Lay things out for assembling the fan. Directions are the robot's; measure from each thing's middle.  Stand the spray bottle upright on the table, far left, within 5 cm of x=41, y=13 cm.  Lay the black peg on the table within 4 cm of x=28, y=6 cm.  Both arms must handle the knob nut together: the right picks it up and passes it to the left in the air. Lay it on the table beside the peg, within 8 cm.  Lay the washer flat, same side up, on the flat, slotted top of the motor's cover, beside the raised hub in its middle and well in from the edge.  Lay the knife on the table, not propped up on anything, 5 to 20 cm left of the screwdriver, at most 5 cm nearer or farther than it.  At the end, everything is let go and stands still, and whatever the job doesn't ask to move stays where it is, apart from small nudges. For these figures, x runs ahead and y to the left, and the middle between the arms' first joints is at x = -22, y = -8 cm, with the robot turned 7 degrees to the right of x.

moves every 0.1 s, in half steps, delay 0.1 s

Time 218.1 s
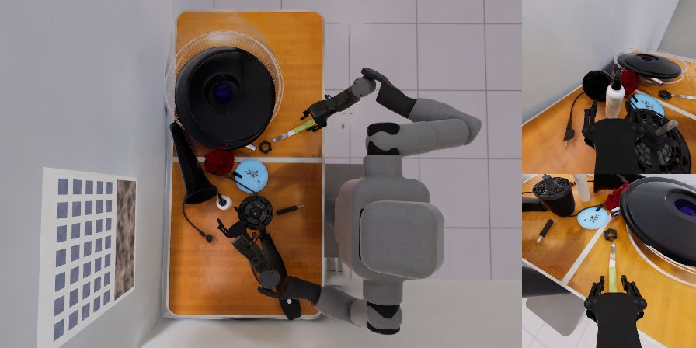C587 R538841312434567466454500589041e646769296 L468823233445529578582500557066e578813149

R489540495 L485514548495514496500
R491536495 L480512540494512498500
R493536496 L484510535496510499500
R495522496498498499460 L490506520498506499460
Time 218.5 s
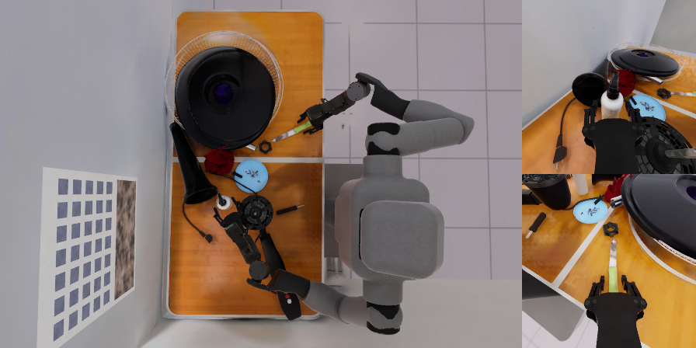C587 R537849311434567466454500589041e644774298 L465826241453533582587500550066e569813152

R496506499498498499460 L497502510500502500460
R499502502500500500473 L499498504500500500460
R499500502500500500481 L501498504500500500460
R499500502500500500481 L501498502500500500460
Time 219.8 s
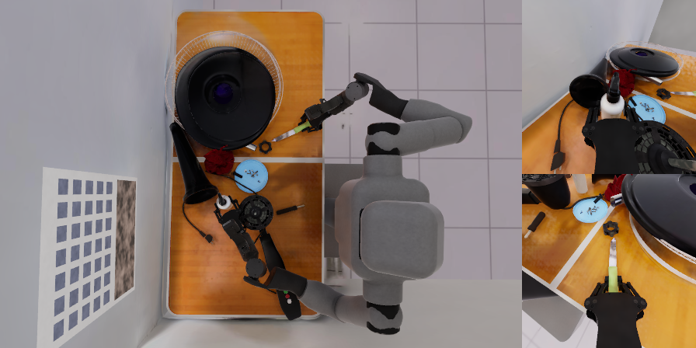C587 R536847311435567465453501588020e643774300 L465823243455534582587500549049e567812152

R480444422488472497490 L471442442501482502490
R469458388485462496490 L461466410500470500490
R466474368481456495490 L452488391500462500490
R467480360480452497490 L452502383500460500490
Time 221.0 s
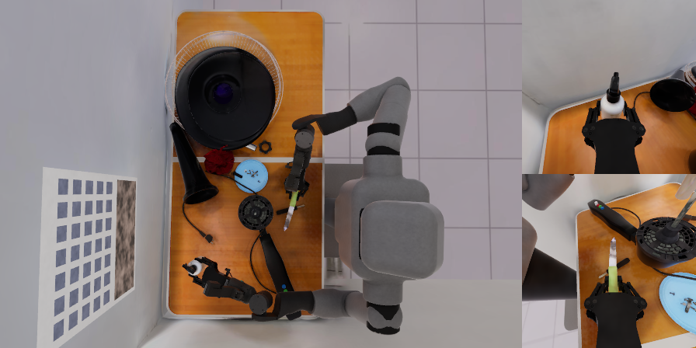C587 R529839240493560421403513518020e604793328 L439817183412534532534500594049e575814155

R527506358508450517490 L457500394500466500490
R524506376506456514490 L467502416502474501490
R524506392505462512490e391534453 L474506437502480501490
R517512426504474507490e417516470 L481512457499488502490
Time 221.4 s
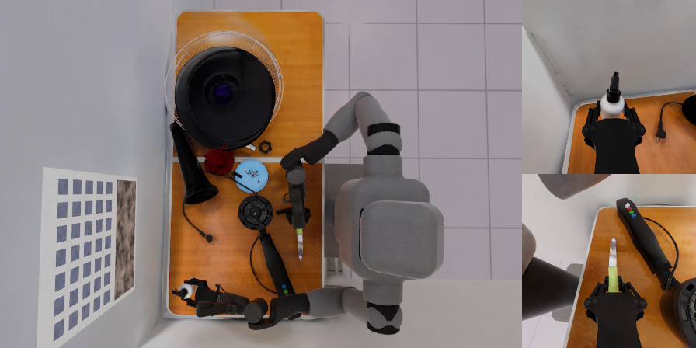C587 R534841212514566426401503484020e581805320 L431818163407534512513500599049e572814157

R512518451503482505490 L485514471499492502490e494498490
R505526474501490502490 L493522479
R504528485499494502490 L496526486
R502532492e489498503 L496530493
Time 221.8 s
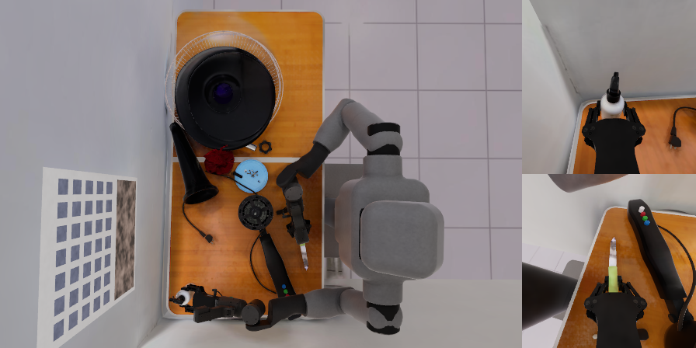C587 R536846206518567428403501476020e572807316 L429821159406533508509500600049e571814157

R504532495e490496506 L498532493
R502520501 L499520496
R504506499 L499508496
R502502499500500500514 L499500498500500500523
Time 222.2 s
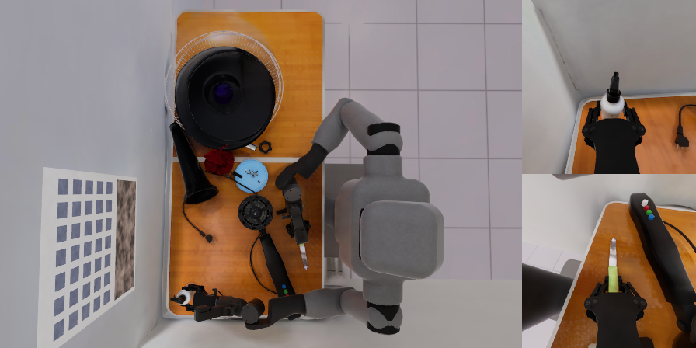C587 R536850205518567428403500476021e571806316 L429826158406534508509500600049e571814157

R502502499500500500514 L499500498500500500523
R502502499500500500513 L499500498500500500521
L501500498500500500506
hold
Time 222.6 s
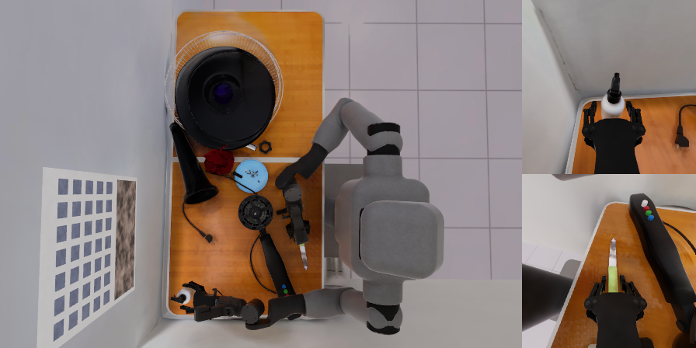C587 R536850205518567428403500476033e571806316 L429826158406533508509500600070e571814157

R504502501
R504502501
R504502501
R504502501
R504502501
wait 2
R501480504 L506498500
R500460506 L515496498
R487428523500506494488 L526492497
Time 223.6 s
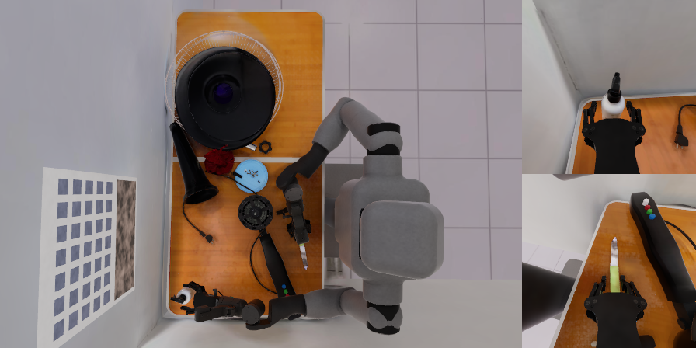C587 R536849206519568429403501476034e571806317 L430825158406533508509500600071e572814156

R478412542499514487488 L530490496
R463418573502528478492 L536488498
R459428594502538469500e520458564 L542486497499502502500
R456438606503544466500e525450567 L552486498
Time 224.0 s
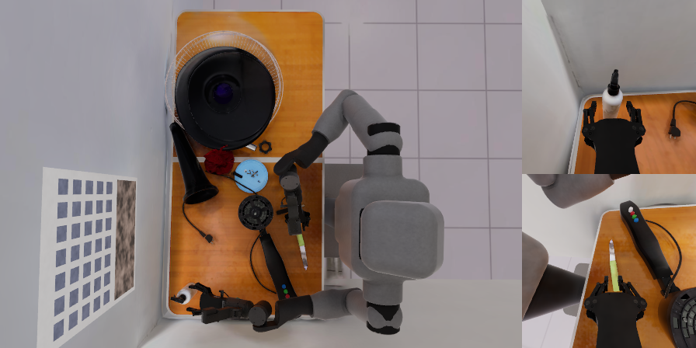C587 R533834217519566427402516490023e572802324 L436823158406533509509500600071e578814156

R456442606506544464500 L557486497
R452450599507546467500 L561488505
R447456591508548471500 L564490508
R442470579512550479500e523472527 L567494513500502500500e568486496
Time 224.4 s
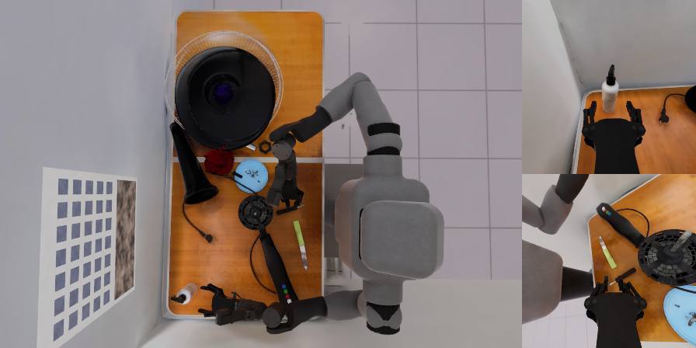C587 R523823240511566426414544527023e578792335 L449820158406532510510500599071e590813155

R438482572515552483500e501422565 L567498513e570484495
R439498562520552487500 L565498514
R433510560526558489500e484426551 L564498516500502500500
R426524558532566488500e480456528 L566498516
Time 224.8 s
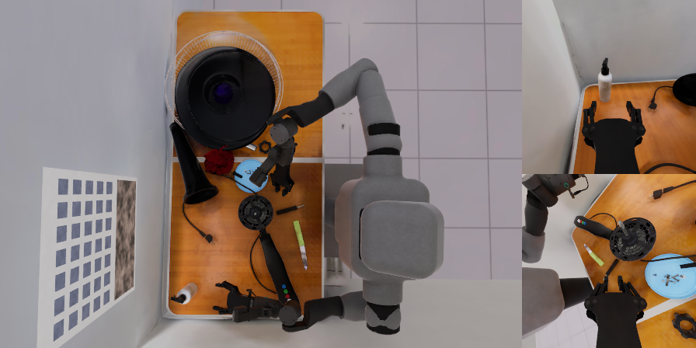C587 R514821249497571430428547551023e579785342 L460819161406532511511501599071e602810155

R422532555538572490500e471476513 L566500516
R418542550543576493500e454490502 L564500516
R418552550548580493500e435510488 L560500515502502501500
R419562550552584492500e417528469 L554500513e558460491
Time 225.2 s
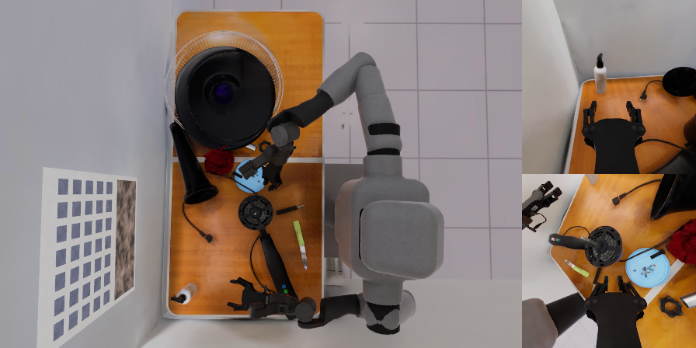C587 R502825254477579444448539576023e575781344 L473818164406531512512500599071e615805157

R423568547555584490500e402548448 L551500512e553460488
R430568541553582490500e380532446 L544500514
R436564534551574489500e336464464 L538500513
R453546518538552492500e333410482 L529500508
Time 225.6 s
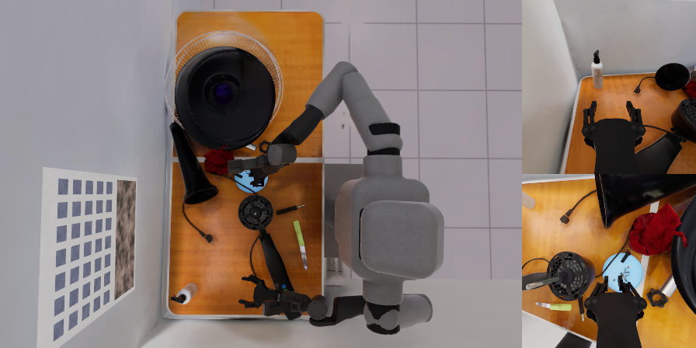C587 R488835260462590479489518598023e561784339 L482818166406531513513500599071e625798156

R454530524532538498500e353390484 L523500506
R469514522520520502500e414426486 L513500504e513486489
R485500510510504503500 L506502502e506492487
hold
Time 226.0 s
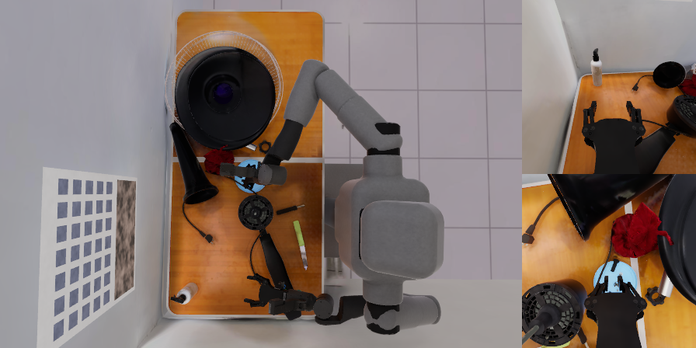C587 R482840264462592503511502599023e539771336 L486818167406531512513500599071e629794156

R498496493
R497494495
R497494495
R499496496
R499496496
R499496496
R499496496
R499496496
R499496496
R499496498
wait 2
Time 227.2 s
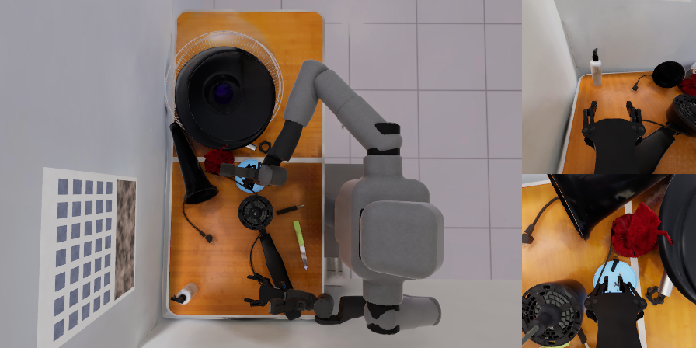C587 R482840264462592503511501599023e538770335 L486818167406531512513500599071e629794155

R494502500499510502500
R489506501501520504500
R484514506504530507500
R479518509506534508500
R479518509505530505500
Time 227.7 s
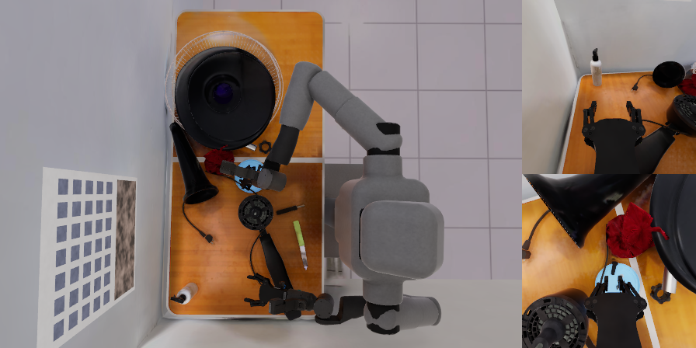C587 R480842264460591510529502596023e533766332 L486818167406531512513500599071e629794155

R481518507505524505500
R488522507503514503500
R490524506502506501500
R493526504
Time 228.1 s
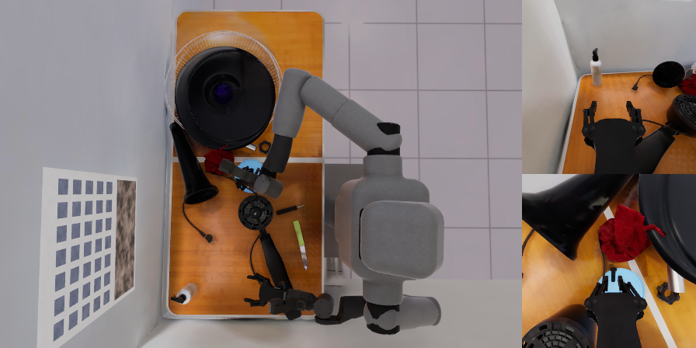C587 R476846265459589518542501591023e526762327 L486818167406531512513500599071e629794155

R495528503
R499518502e491494493
R499508502e493490496
R496498499502500501477
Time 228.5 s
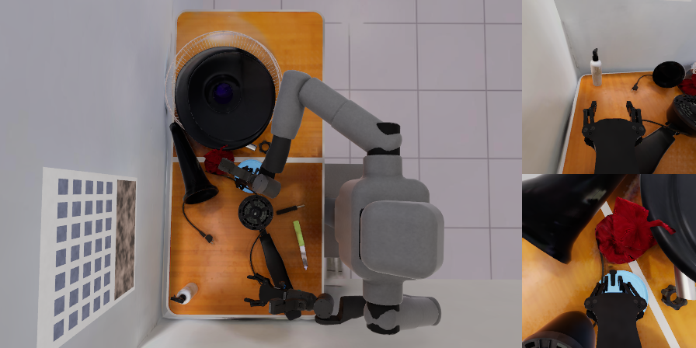C587 R476850266460590518543501590023e525763326 L486818167406531512513500599071e629794155

R498500499500500500477
R500500500500500500487
R499500502500500500487
R500500500500500500487
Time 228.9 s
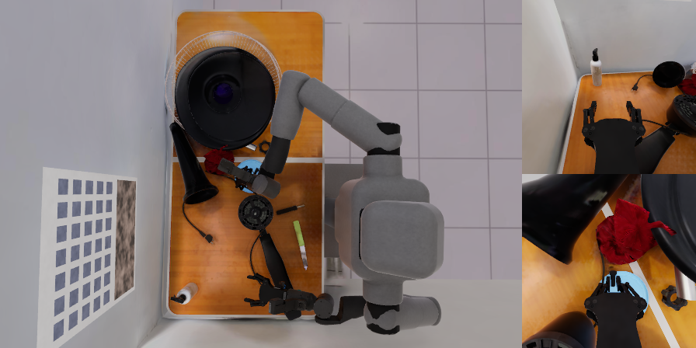C587 R476850266460590519543501590014e525762325 L486818167406531512513500599071e629794155

hold
R500478500
R499454498
R484432467496482501490
R476422439492466500490
R464426413488454499490
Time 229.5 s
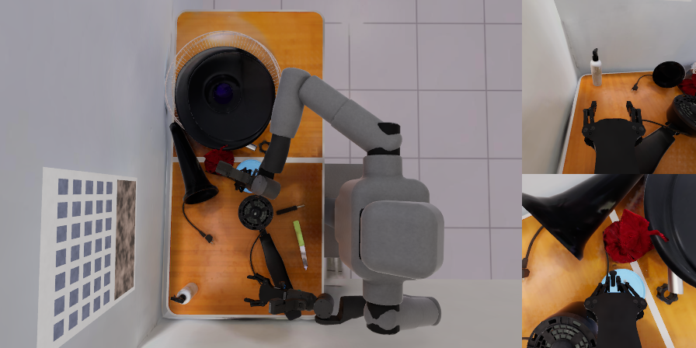C587 R475841261460590514535501594014e524758326 L486818167406531512513500599071e629794155

R456438398487446496490
R455446388488442497490
R455448388488442499490e473500461
R459464379491444504490e471518448
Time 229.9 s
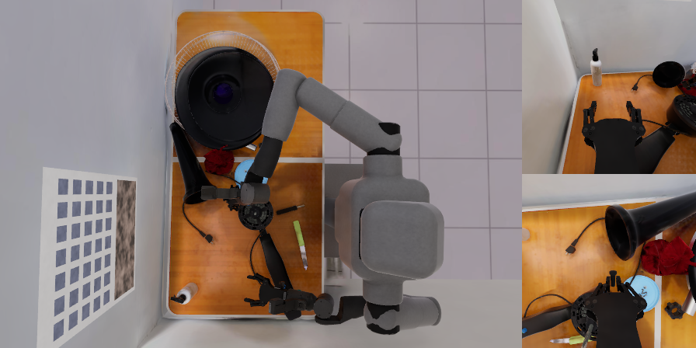C587 R467829240462592490495509599014e520753321 L486818167406531512513500599071e629794155

R465482374490448506490
R477504367494452507490
R475516373499458512490e473538411
R486534372500462515490e481550405
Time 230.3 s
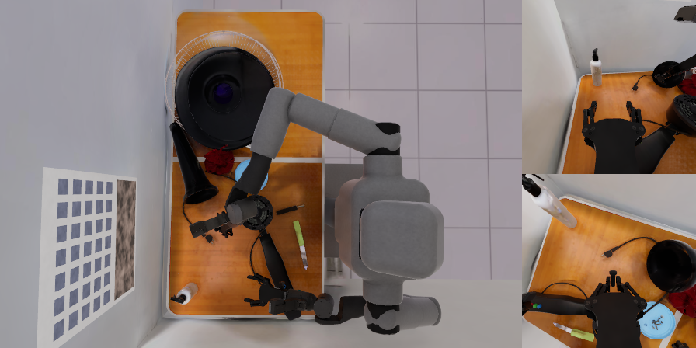C587 R460826211464588470454511588014e513757305 L486818167406531512513500599071e629794155

R494548372498466514490
R496552381501470517490
R495554391503474518490
R499548415503480513490e507534423
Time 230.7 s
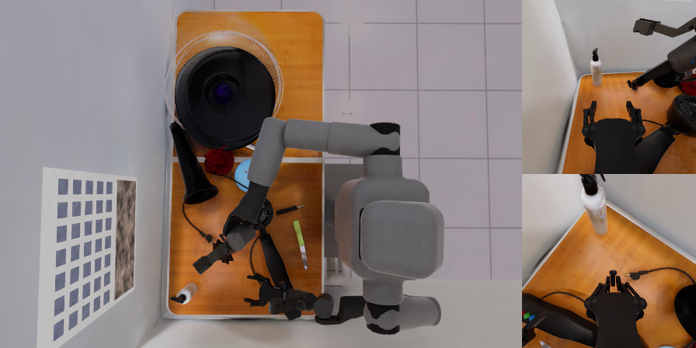C587 R459834188461584462436505577014e511763289 L486818167406531512513500599071e629794155

R499544437502484509490e512534441
R501540461499492504490
R500534477499496502490
R498534491
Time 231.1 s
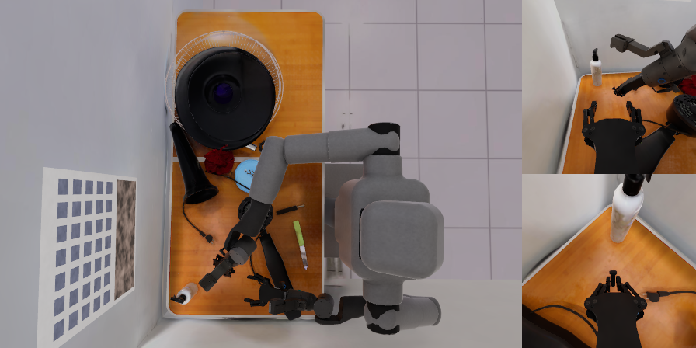C587 R458841177460582458429501570014e512768277 L486818167406531512513500599071e629794155

R499536496
R501538498
R502538501
R502524501e509520496
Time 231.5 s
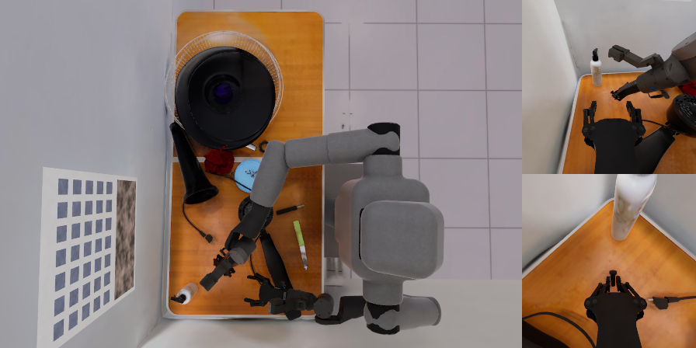C587 R458848176460582458428501570014e513770275 L486818167406531512513500599071e629794155

R502510501e506516500
R504504501500500500517
R502504501500500500517
R501504502500500500514
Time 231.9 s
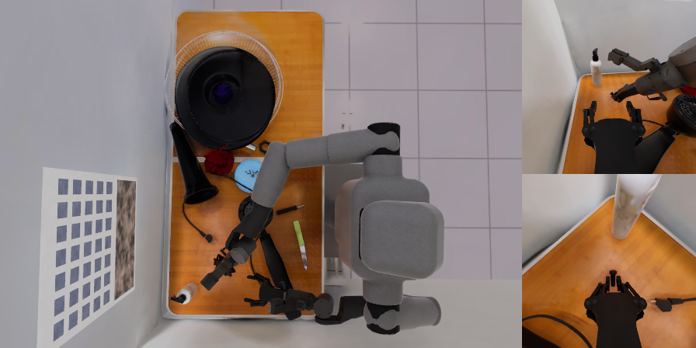C587 R458850175460581458428500570021e514772274 L486818167406531512513500599071e629794155

hold
hold
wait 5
R502478501
R505454504
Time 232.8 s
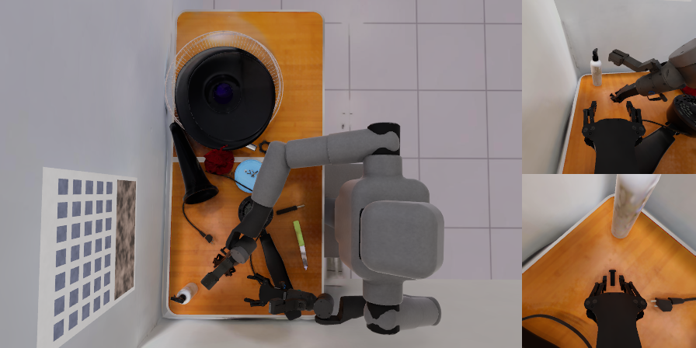C587 R459849176460582459428500570030e514772277 L486818167406531512513500599071e629794155

R508422525499504498536
R514408547497506497535
R517412580495512495524e508508598
R526424601494516492506e522522608
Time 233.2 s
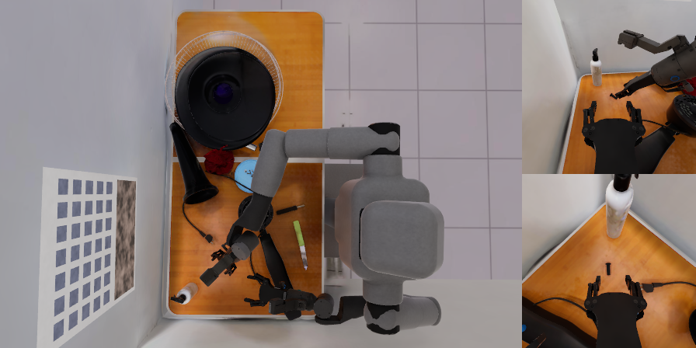C587 R461836184460582460431502573062e513769286 L486818167406531512513500599071e629794155

R531432611491520489500
R532430609491520489500
R531434611493520490500
R530438614494520490500
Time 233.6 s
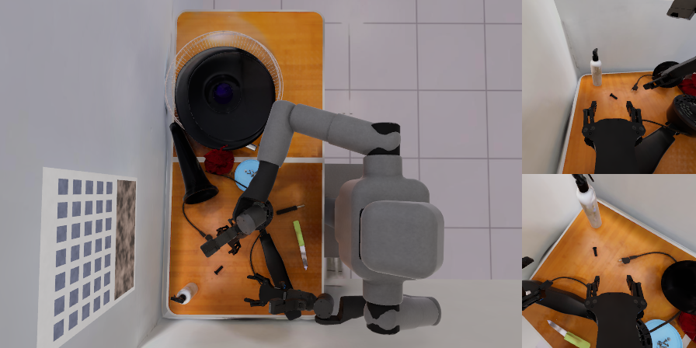C587 R467823207461584462443510582065e519771308 L486818167406531512513500599071e629794155

R533448619496524491500e550490595
R534456622496528491500e557484593
R545478621499530487500
R546490625503532488500
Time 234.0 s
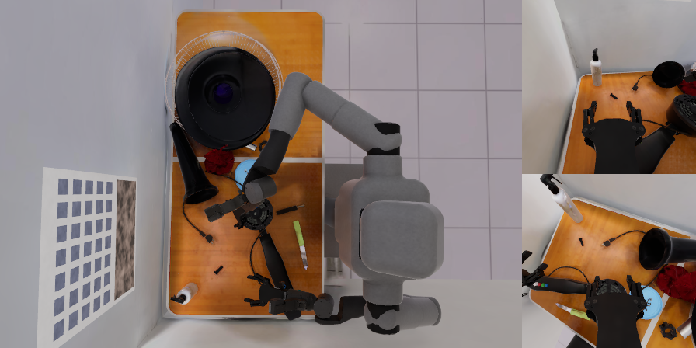C587 R474814232461586468461516590065e529768327 L486818167406531512513500599071e629794155

R553512621503536488500
R556526619506538487500
R562546613509538484500e570472555
R559554608510540486500e564474545
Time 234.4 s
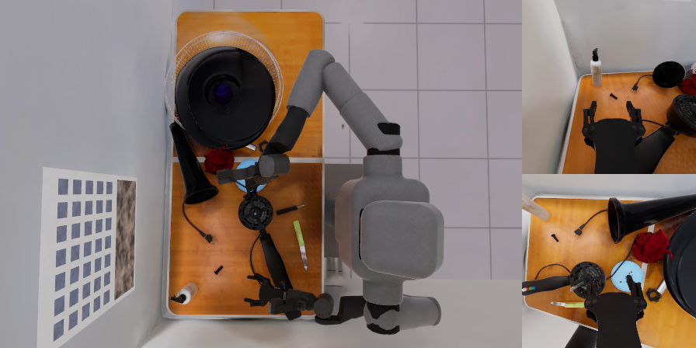C587 R484817257463591481488516598065e544764342 L486818167406531512513500599071e629794155

R562564605513540485500
R565568601513540485500
R561566594511538484500
R558562589510534486500
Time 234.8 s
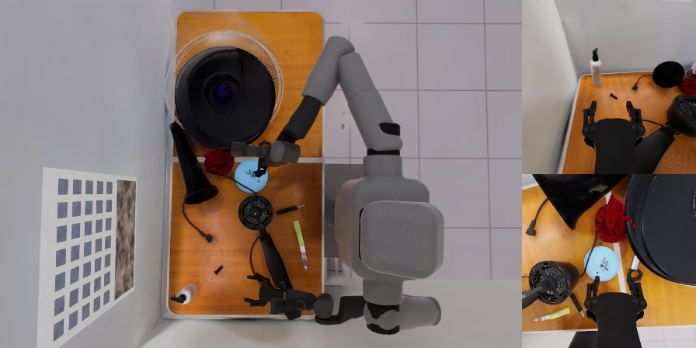C587 R496830278469595498518508598065e556760349 L486818167406531512513500599071e629794155

R543548570509526490500
R534536551507520491500
R516518525504510495500
R506508510
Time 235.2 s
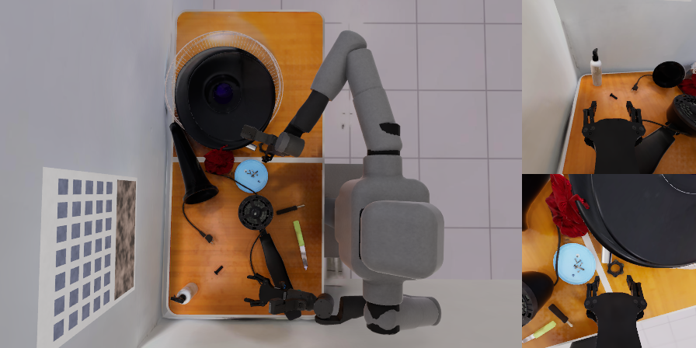C587 R504838290476597508535501594065e563758351 L486818167406531512513500599071e629794155

hold
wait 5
R498518501
R496536505
R496544505
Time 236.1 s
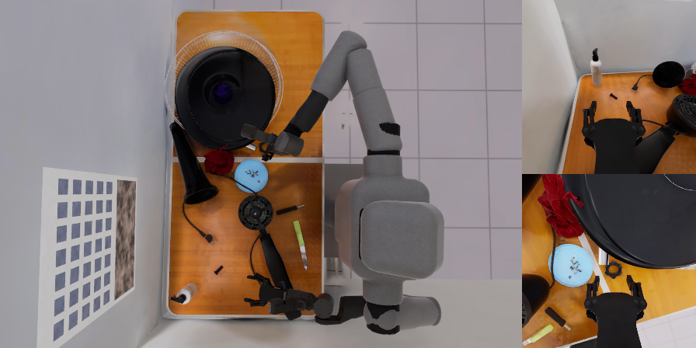C587 R504841291476597509536500593065e563758351 L486818167406531512513500599071e629794155

R496542505
R493540504
R492538506
R495522503500500500460
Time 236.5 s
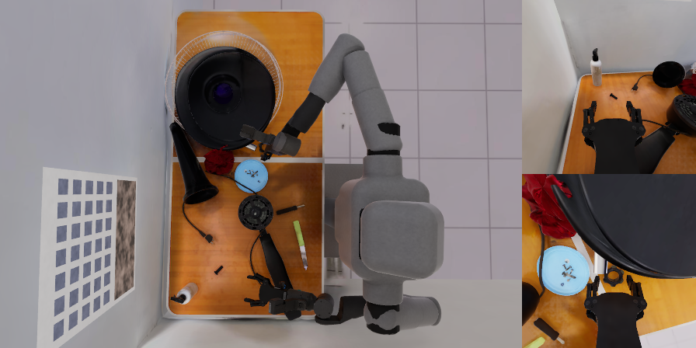C587 R502849292476597509536500593065e562761350 L486818167406531512513500599071e629794155

R499508502500500500460
R500500500500500500460
R500500500500500500460
R500500500500500500460
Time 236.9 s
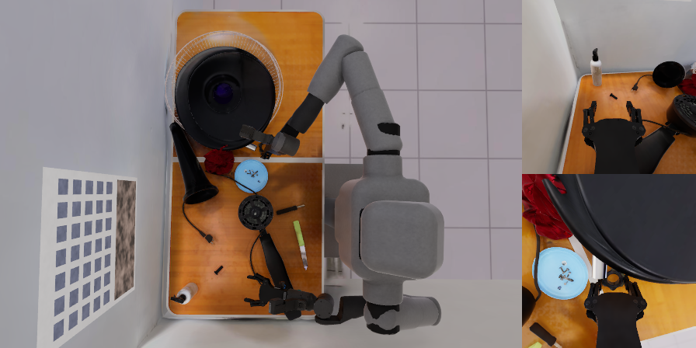C587 R502851293476597509536500593049e561762350 L486818167406531512513500599071e629794155

R500500500500500500460
R508480500 L497492510503506505500
R517460499 L497486520506510508500
R511430482482494505490 L496482530509514511500
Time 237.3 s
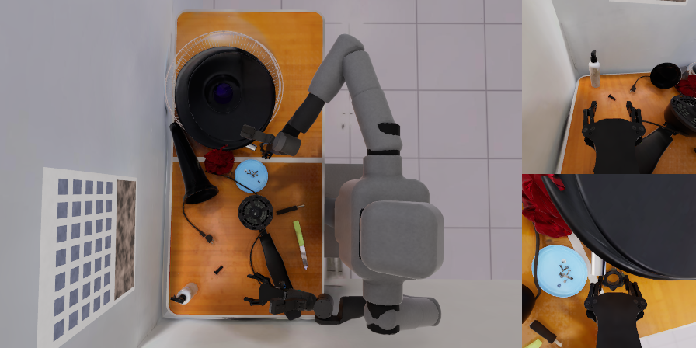C587 R504849293477597509536500593049e563760351 L486817169406529515516498599071e629794155

R503414466467488507490 L496476538511518511500
R488416461457484511490 L493470546515524514500
R476428454449482513490 L492464552517526519500
R475436456447482512490 L489464553517526519500
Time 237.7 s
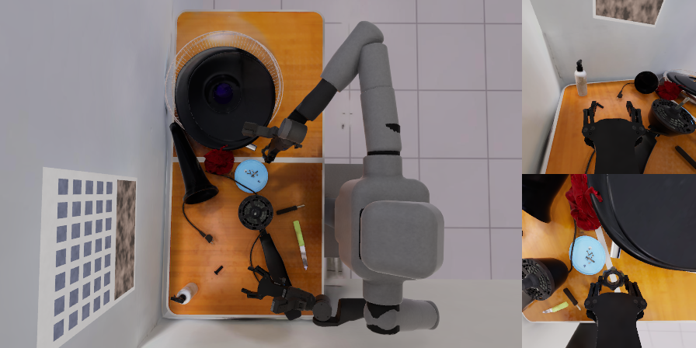C587 R504833282473593475523531592049e574749354 L485810179407515534533490594071e626795151

R474440459449482513490 L490464557517528519500
R474440459449482511490 L490462557519528520500
R472440459448482508490 L490464557519528520500
R469438456446482508490 L490464557517528519500
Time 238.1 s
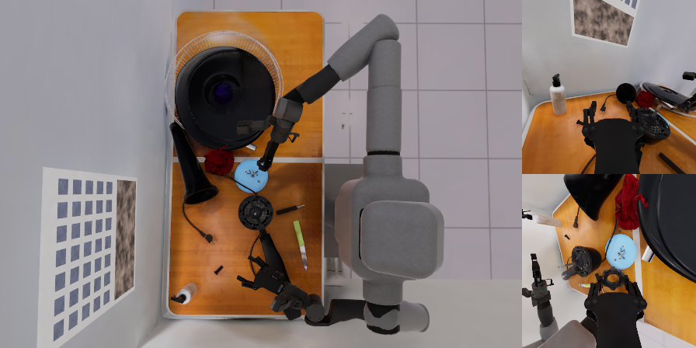C587 R500822273473577442509562578049e579745355 L483803190414499551550484585071e620799149

R468438452446482506490 L490462557517528519500
R465434447448482502490 L492460558519528520500
R460430441446482499490 L492462560519528520500
R451422437445482497490 L490462559519528520500
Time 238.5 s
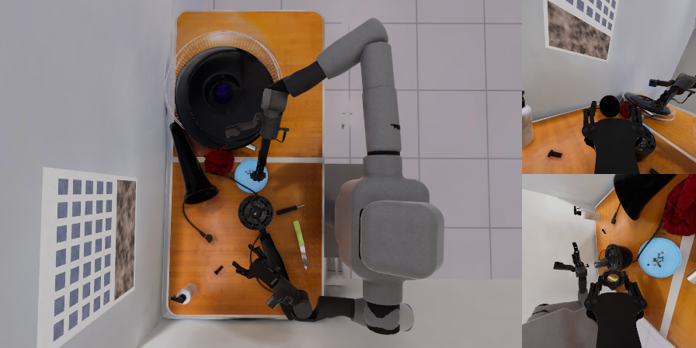C587 R495808261482547413498588548049e572751354 L482796201427480566569482570071e610805148

R448420434446482493490e422584468 L490462559519528522500
R443414428447482489490e413588453 L490460557519526522500
R438412426447482483490 L490460557519526520500
R438416431452482485490 L490464551518524517500
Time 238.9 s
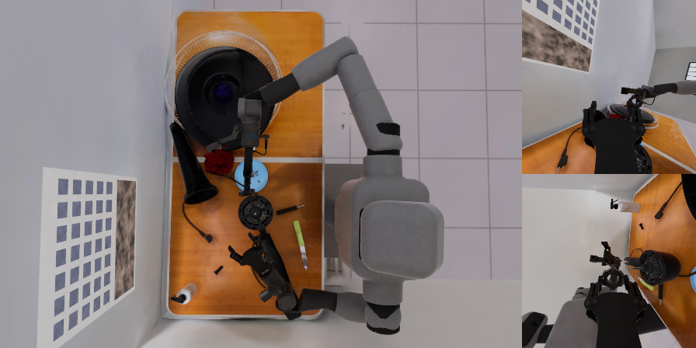C587 R485791247498510401502599510049e556765347 L481788213446461575584485553071e596811150

R441422436458484486490 L491468545515522514500
R455440452468488489490e421498449 L492476535511516511500
R467456464477490492490e429466464 L494480529510512509500
R482482483493494496490 L496488515505508505500
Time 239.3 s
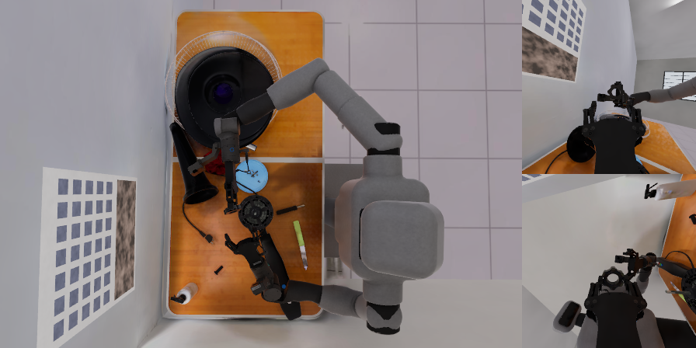C587 R476777235508481402512598482049e539771335 L480783221461449577591488539071e585814154

R494498492 L498494506
hold
hold
hold
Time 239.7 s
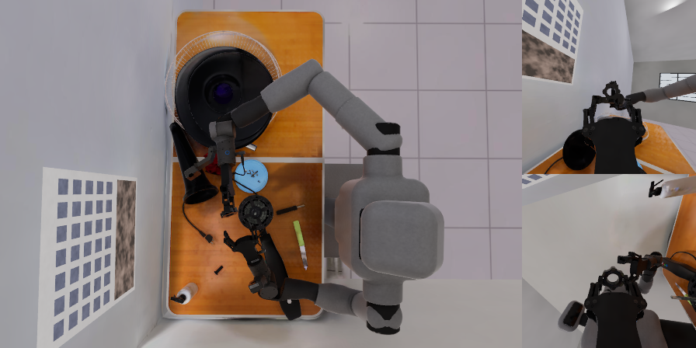C587 R474776234509480403514597481049e535768333 L480782223463448577592490537071e582814155

hold
L494490513
L491480526
L488472536
L487470538
L488472534
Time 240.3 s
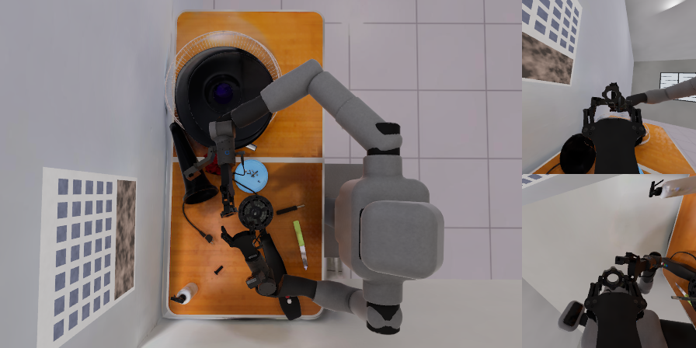C587 R474776234510480403513597481049e535768333 L478779227463448577592489537071e580815157

L489474530
L488476528
L488476528e478498498
L493486517502500501460e484498489
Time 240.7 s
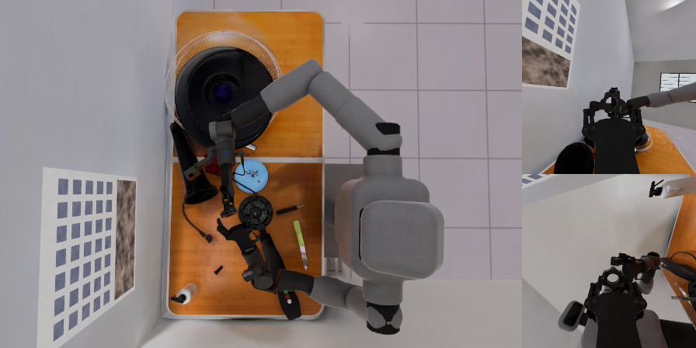C587 R474776234510480403513597481049e535768333 L475775233463448577592489537071e576815159

L500496506500500500460
L500502500500500500460
L500500500500500500460
L500500500500500500460
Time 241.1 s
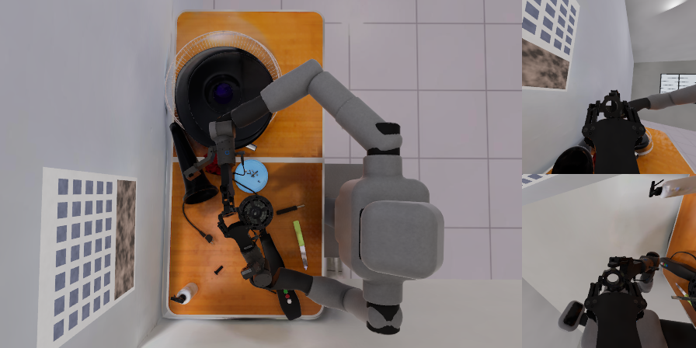C587 R474776234510480403513597481049e535768333 L475774235463447577592489537053e575815158

L500500500500500500460
hold
R500500500500500500516
R500500500500500500516
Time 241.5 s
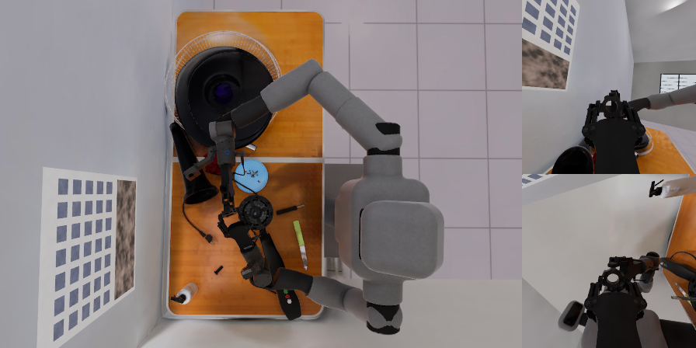C587 R474776234510480403513597481049e535768333 L475774235463447577592489537053e575815158

R500506523501500502514
R498514545503500505500e498464514
R492536550522502527460 L508506479499498498490
R496554538536500550460 L514514458497496497490
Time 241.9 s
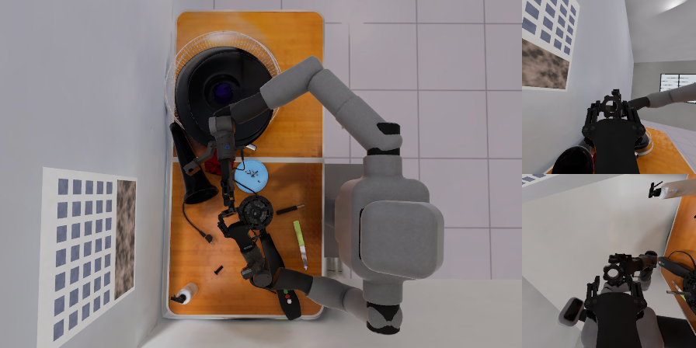C587 R474778239511483402508598484058e535764335 L475774234463448577592489537053e576814157

R494546521541500561467 L505540437490482483490
R496546507542500566487 L493562428485468471490
R501544502541492568500 L489574428481462464490
R505548504542486566500e503464513 L486576432480460461490
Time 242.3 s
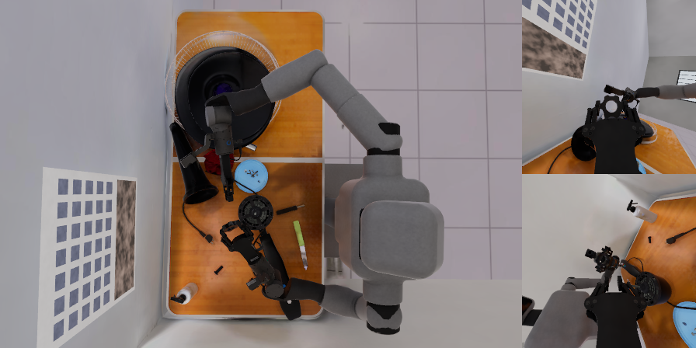C587 R474790242511519403465593514020e536760338 L474783222444460573583480552053e588813152

R507546506542478564500e496464507 L486578430480458461490
R511550511543470562500 L487578428479460463490
R511548513540462559500 L489580422475462462490e552480492
R512548516539458554500 L488582416474462459490
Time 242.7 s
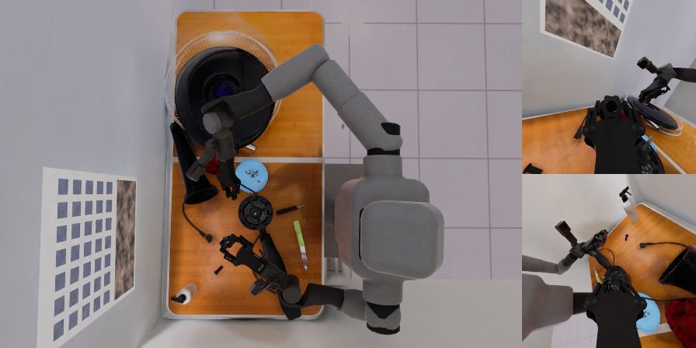C587 R475802245511557418420554527020e535753338 L469802205416495553552470580053e602809150

R513550520538452550500 L490584410471466461490
R514552525538448548500 L489584406469468462490
R515556529538442544500 L489584399467472462490
R518556532537440539500 L491582398467476462490
